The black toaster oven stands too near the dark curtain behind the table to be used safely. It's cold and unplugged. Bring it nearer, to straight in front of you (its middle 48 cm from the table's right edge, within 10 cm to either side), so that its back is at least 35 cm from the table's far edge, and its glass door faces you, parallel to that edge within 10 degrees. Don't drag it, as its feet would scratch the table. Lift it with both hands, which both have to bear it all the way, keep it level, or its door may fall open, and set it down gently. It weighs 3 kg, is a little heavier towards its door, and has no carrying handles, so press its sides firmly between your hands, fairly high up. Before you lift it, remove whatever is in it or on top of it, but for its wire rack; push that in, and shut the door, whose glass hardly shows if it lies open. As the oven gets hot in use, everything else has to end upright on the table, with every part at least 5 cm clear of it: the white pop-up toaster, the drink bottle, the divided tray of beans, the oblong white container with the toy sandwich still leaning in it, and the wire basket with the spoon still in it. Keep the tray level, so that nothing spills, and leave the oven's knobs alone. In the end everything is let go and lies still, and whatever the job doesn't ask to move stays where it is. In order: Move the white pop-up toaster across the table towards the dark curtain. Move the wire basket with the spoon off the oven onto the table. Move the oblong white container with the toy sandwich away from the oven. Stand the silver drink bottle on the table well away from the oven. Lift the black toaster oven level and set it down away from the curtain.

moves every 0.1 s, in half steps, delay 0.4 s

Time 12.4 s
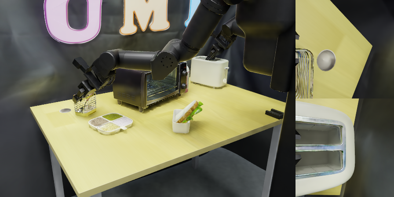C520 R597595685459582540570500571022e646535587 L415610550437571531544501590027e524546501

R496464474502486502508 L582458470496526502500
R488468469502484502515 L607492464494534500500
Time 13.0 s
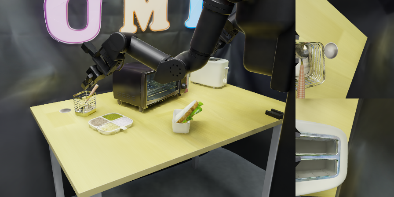C520 R596584680455581538565501576031e651537586 L431593546441571538554500584027e534555490

R462504451504470504517 L622520453488544499500
R462506451504470506524 L623518459490544497500
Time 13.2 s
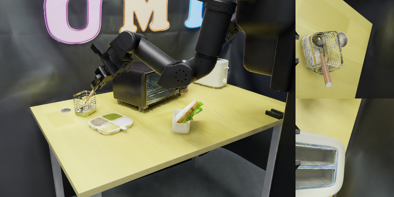C520 R592581675449579534557501582044e655539585 L446594542450573546569501572027e539560476

R462508449502468506516 L625518461492544497500
R464514451502470504519 L625518461492544497500
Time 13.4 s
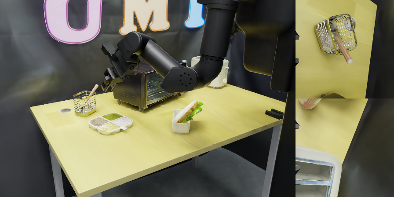C520 R588581669444578528547502588058e657540583 L459595539458574552579501561027e542560463

R463518453502470504512 L627518459490544497500
R463524453502470504515 L627518459490544497495
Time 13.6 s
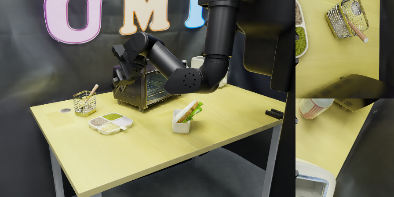C520 R584581666440577524539502592069e658541583 L468596537465576555586502551027e543560454

R465528455502472504509 L627518461492544495495
R473528462502478504507 L627518461492542495500
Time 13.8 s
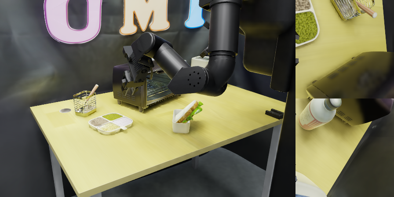C520 R579582659435574516526501597084e659542582 L483597533477577559594503534027e546556440

R478526470502482502500 L625516461492542495500
R482526475500484502500 L601512467494534496500
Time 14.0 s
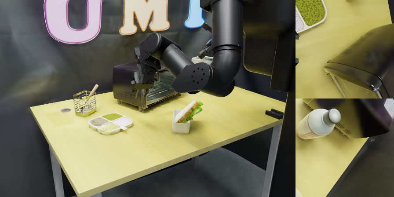C520 R575583655433573511517501599091e660542581 L493598531484578560597503522027e547553433

R482524479500486502500 L576510474494524498500
R491512489500494502500 L541506485496512500500
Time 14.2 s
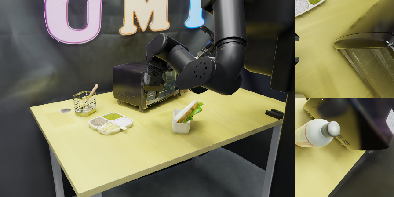C520 R571586650430572504506500600098e659542581 L508600527496580560600502503023e548547423

R496504496 L516500495
hold
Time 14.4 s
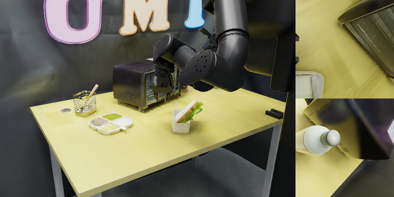C520 R570589648430571501501500600099e659543580 L517601524503581559600501493023e548543419

hold
hold
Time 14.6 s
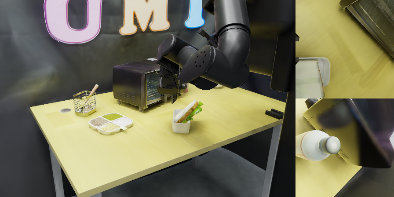C520 R568591646429571498497500600099e658543580 L524602522508582556599500486023e548540416

hold
hold
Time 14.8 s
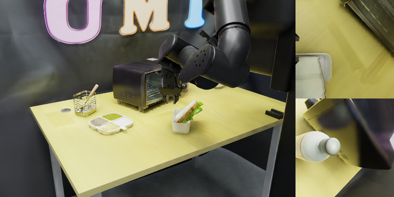C520 R568591646429571498497500600099e658543580 L524602522508582556599500486023e548540416

hold
R480522499 L504528506
R458544499 L509554515
R440562494 L514576521
R434566495 L514582525502498498500
R440558496 L510572523
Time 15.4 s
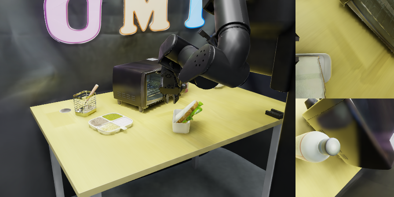C520 R567592646429570498497500600099e657543580 L524602522508582556599500485023e548540416

R450546498 L506560521
R474522500500500498460 L501532516500498500477
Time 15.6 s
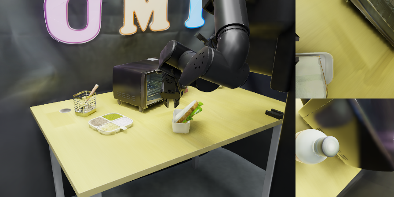C520 R561599646429570499497499600099e650543580 L526611524508582556599501485023e549542418

R492504499500500498460 L499510508500498500477
R502498504500500500460 L498500504500500500488
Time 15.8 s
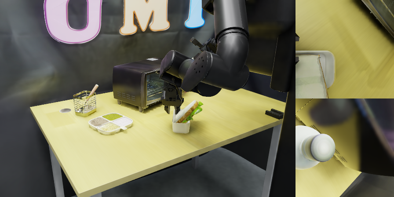C520 R556604645429570498497500600099e645542580 L527617525508582557599500486023e549544420

R502500502500500500476
R502500502500500498484
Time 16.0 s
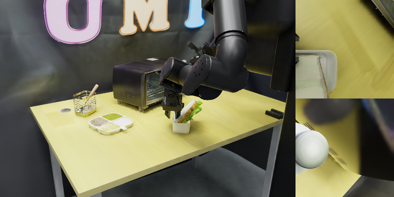C520 R551608645429570498497500600091e639539581 L527623527508582556599500486012e550546422

R502500502500500498484
R502500502500500500484
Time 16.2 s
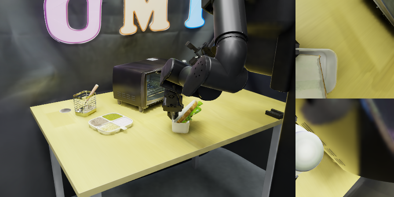C520 R551608645429570498497500600068e638539581 L527623528508582557599500486003e550547423

R502486500 L498484500
R502472500 L498466500
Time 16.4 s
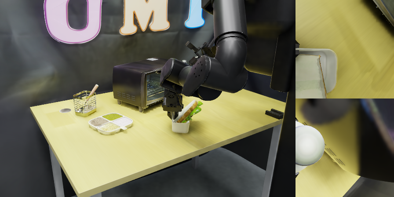C520 R551608645429570498497500600063e638539581 L527622528508582557599500486003e550547423

R500462502 L498454500
R500462502e525498510 L502452502
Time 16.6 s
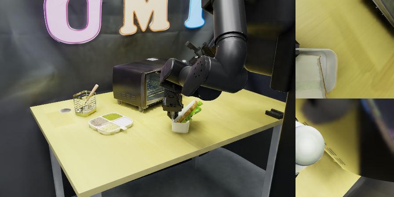C520 R551608645429571498497500600063e638539581 L527622528508582557599500486003e550547423

R500478502e519496509 L502470502
R504494502 L502488502
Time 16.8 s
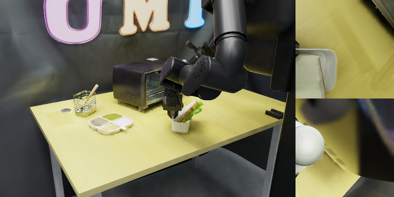C520 R551606645429571498497500600063e639539581 L527621528508582556599500486002e549547423

L502496500
L502496500
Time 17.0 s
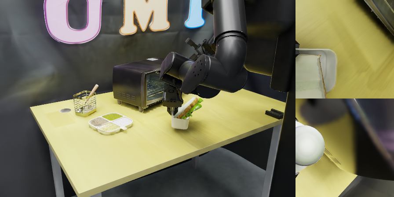C520 R551602645429570498497501600063e641540581 L527616528508583556599500487002e549546422

L502496500
L502496502
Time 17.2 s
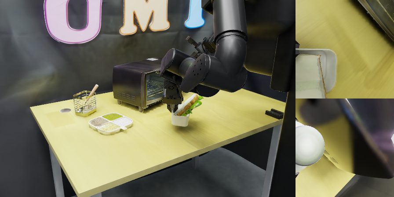C520 R551601645429570498497500600063e642539582 L527614528508582556599500487002e549546422

hold
hold
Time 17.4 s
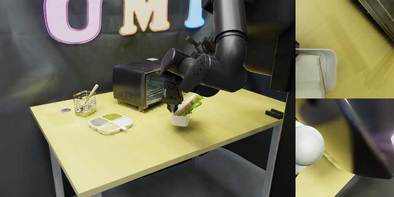C520 R551601645429570498497500600063e642539582 L527614528508582556599500487002e549546422

R520500497500504500490 L477496486502494500499
R541500493500506500490 L454492470502490500498
R563502491500510500490 L423492450498484500499
R573502487500512500490 L406492439498480500499
R583502484500514500490 L397490434498476502499
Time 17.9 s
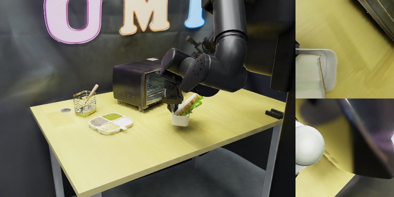C520 R552600645429570499498500600063e645541582 L525613527507582557599500487002e549545421

R587504484500514500490 L399490430498476500499
R591504485500514500490 L399488432500478500498
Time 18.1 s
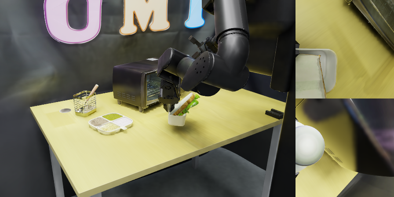C520 R556600644429571500500500600063e649542580 L521612524506582558600500491002e550544419

R591504485498516498490 L397490432500478502499
R592502483498516498490 L397492432498476502499
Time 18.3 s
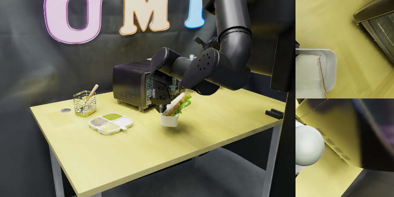C520 R564600643429570504505500600063e657545577 L511611518501582558600500498002e550542418

R590502483500516500490 L399494434498476500499
R591502485500516500490 L396496438500476500498
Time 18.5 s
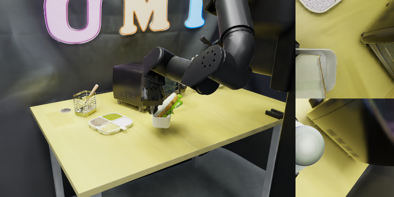C520 R572600642429570508510499599063e665548573 L501610512497582557600499505002e551541416

R592504483500514500490 L394498438500478502499
R591502485500514500490 L394500438500478502499
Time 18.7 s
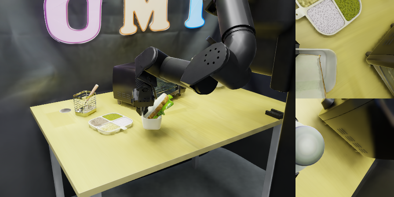C520 R581600640430571511516500599063e672549569 L491609505493582557599500513002e551541416

R591504485498516498490 L394504438500478502499
R591502485500516498490 L394508438502478500499
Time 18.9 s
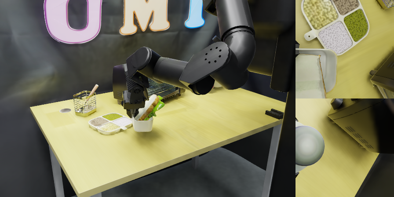C520 R592600639431571516523500597063e681550563 L478608497487582555597499523002e549541416

R591502485500516500490 L394510440502478500499
R594502483500516500490 L394512440500478502499
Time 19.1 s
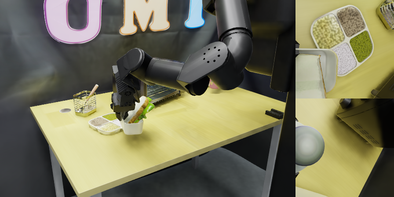C520 R601599637432570520527500596063e687550558 L468608490483582554595500530002e546541418

R591502485500516500490 L396510440500478502498
R579512486498514500490 L396510440502478500499
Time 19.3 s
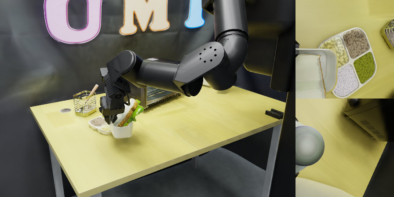C520 R608599636433571522532500595063e691549554 L460609485480582553593500536002e543542419

R571520487498512500490 L396510440502478500499
R553526490500510500490 L413526453500482500499
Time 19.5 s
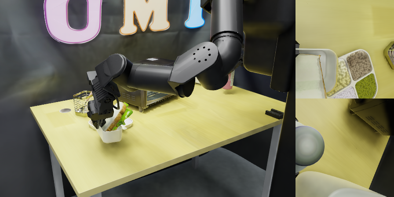C520 R617599635434570526537500593063e695548549 L450611479476582551590500543002e539542421

R543534491500508500490 L432540465500486500499
R523536494 L465546483500492500499
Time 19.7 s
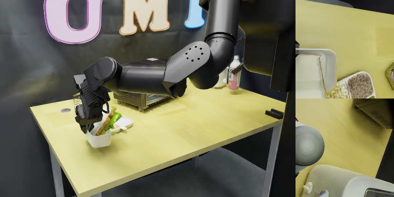C520 R627600633436571530543500591063e700547542 L437613471471582549586500551002e532542424

R510536499 L486544497
R500522500498500500533 L498528504500500500518
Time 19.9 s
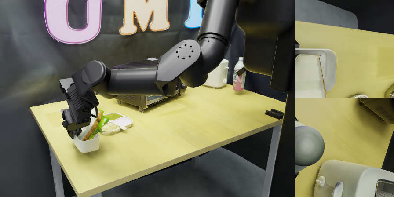C520 R632601632437570532545500589063e701547539 L430614466468582547583500556002e527541427

R500506500500500500533 L500510502500500500518
R500500500500500500526 L502506500500498500513
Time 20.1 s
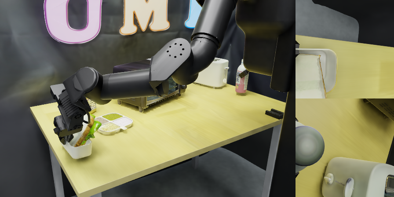C520 R635605632437570533547500588063e701547537 L425618463466582546581500559002e523541431

R500500500500500500509
L502504500
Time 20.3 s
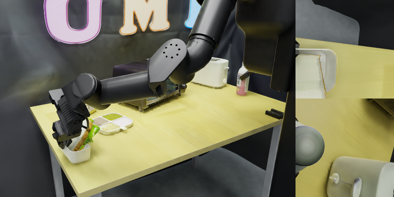C520 R636608631437571533547500588066e701547536 L424622463466582546581500559004e521542433

hold
hold
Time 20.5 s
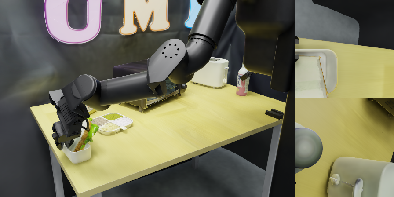C520 R636608631437571533547500588090e701547537 L424622463466582546581500559017e521542433

hold
hold
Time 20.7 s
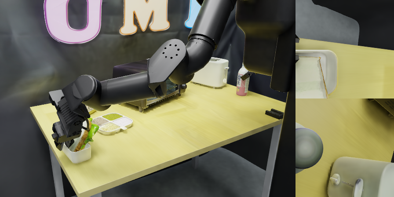C520 R636608631437571533547500588095e701547536 L424622463466582546580500560018e521542433

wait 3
R519482491 L505474492
R535462483 L509448487
R552446472 L514422479
R561436468 L518412473
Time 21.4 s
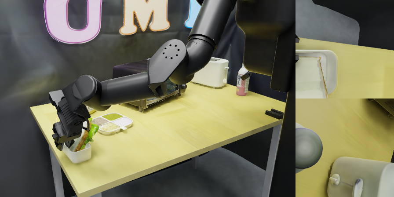C520 R636608631437571533547500588095e701547536 L424623463465582546580500560018e521542433

R555430460 L521404492510500499505
R543424455498502498500 L525404512522498498505
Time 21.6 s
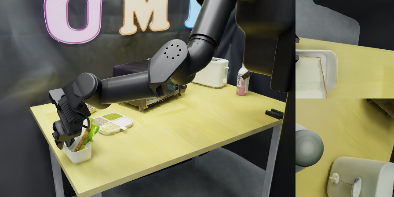C520 R637605630437570533547500588095e702546535 L424619463466582546580500560018e522542431

R488426443496504502500 L524424548540492497512
R439426437494506506500 L522442576554488496509
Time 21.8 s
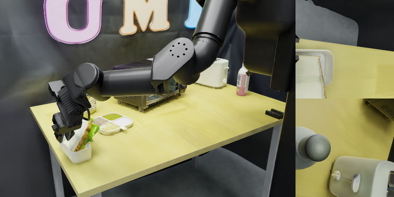C520 R644598627437570533547500588095e707543530 L426609460466582546580500560019e526540426

R400434440487510513505 L521452592561486494514
R389442454485514519505 L517448594563486495510
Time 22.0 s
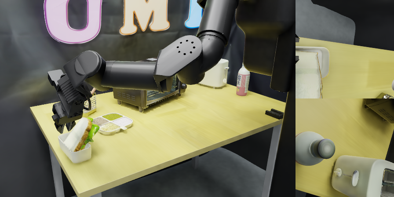C520 R648592624437570533547501588095e709541526 L428601461466580550580496560021e528539424

R372458470476520528506 L521452600563488491516
R365474484467526534500 L524454604561488489512
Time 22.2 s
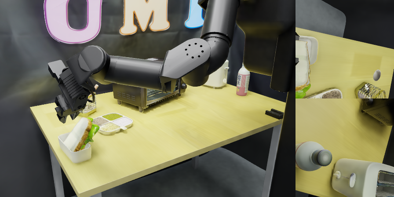C520 R645585618438571533549503587095e709540523 L430594467465571561577485562028e532541424

R364482498467528540500 L528460610559488482519
R367490506465530541500 L532466615558486478514
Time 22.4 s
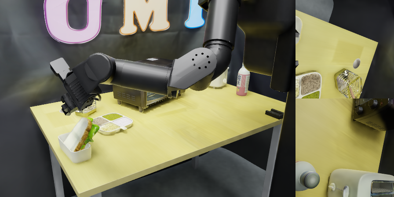C520 R636579612436570532553510584098e704544522 L433590476464557573573469560036e535547429

R381506509461532539500 L537472621556488474522
R400518517461532537500e434512501 L543478626554492470516
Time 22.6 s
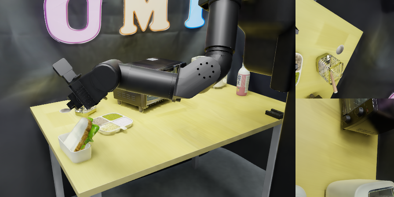C520 R621577608432567530561529574101e689554524 L436585489462538584568450553048e539553437

R414532520459532537500 L545486624549492464523e535520591
R422548520455532537500 L545490624547492461515e536512551
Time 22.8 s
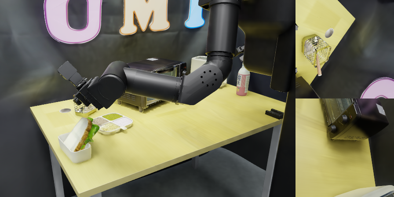C520 R610576608427561530562542566102e677559525 L439582497461527588563438547056e542556444

R429562513455530535500 L553506620537490457519
R429558513457530535500e500500494 L562532615524490450512
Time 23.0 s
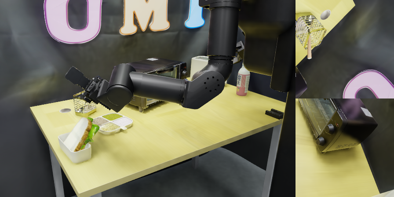C520 R598576609422555531562558552102e666562526 L443581509459514590553424536069e546560454

R429562511457528535500e498500502 L572556606510488445512
R429562513459528533500 L577564602502488442507
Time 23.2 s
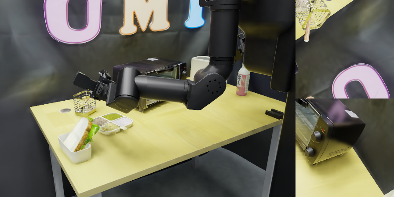C520 R588580613418546534556577531102e664562525 L448578525456500590538409519086e550562462

R420562524461526533500 L575564598496488442507
R409560533461526533500e462504547 L569564595492486443500e510500501
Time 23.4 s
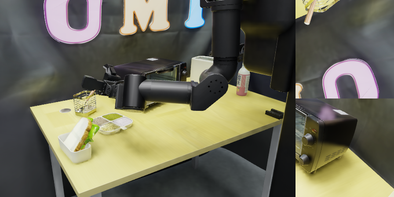C520 R582584615417541537550585517102e664562524 L451578534453498588526404512093e553562462

R410558555474518520500 L539570597495490462500
R409554567487506509500 L511580599498498476500
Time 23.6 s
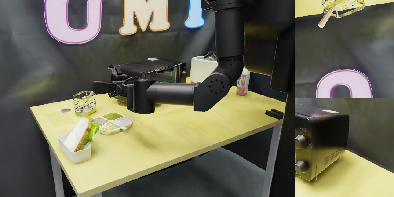C520 R576590617416536541539592498102e663562525 L457583545448506585504401509100e557562459

R427532571496502506500 L482564577501498488500
R444518558 L474542558e435496539
